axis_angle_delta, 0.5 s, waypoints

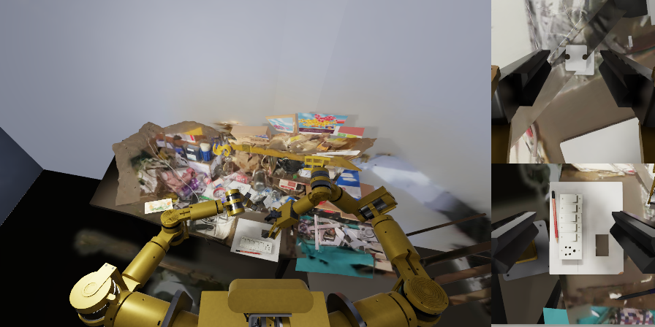R 359 -52 225, 10 43 -90, 98 -21 1, 70. L 590 13 33, 38 -23 -90, -52 -86 0, 49. Camera -103 50 1198, 66 -1 -75, 0 -100 1

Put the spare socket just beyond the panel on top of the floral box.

right position: -0.1 0.1 -0.2; rotation: 0.53 -0.15 -0.83 0.1; gripper: 7.0
left position: 0.0 -0.1 -0.4; rotation: -0.43 0.76 -0.49 0.3; gripper: 4.9
